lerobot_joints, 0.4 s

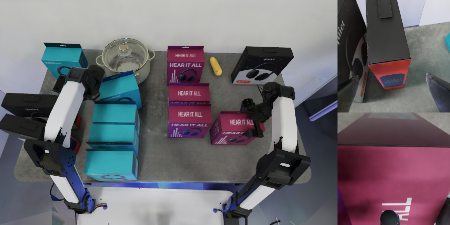R joints -13 106 100 -87 -13 74, 333 -340 163, -3 24 -97, -100 -3 3, 87. L joints -7 109 108 -89 -48 -91, 370 386 238, 7 73 -67, 99 -11 -2, 87. Camera -9 -2 945, 44 -2 -90, 3 -100 4
{"right_j1.pos": -13.2, "right_j2.pos": 105.9, "right_j3.pos": 100.2, "right_j4.pos": -87.1, "right_j5.pos": -13.0, "right_j6.pos": 74.2, "right_grip.pos": 99, "left_j1.pos": -7.1, "left_j2.pos": 108.6, "left_j3.pos": 108.0, "left_j4.pos": -89.1, "left_j5.pos": -48.1, "left_j6.pos": -91.0, "left_grip.pos": 99}

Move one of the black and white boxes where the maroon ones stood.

{"right_j1.pos": -13.0, "right_j2.pos": 105.2, "right_j3.pos": 104.7, "right_j4.pos": -92.8, "right_j5.pos": -13.4, "right_j6.pos": 73.8, "right_grip.pos": 43, "left_j1.pos": -7.1, "left_j2.pos": 108.6, "left_j3.pos": 108.0, "left_j4.pos": -89.1, "left_j5.pos": -48.1, "left_j6.pos": -91.0, "left_grip.pos": 100}
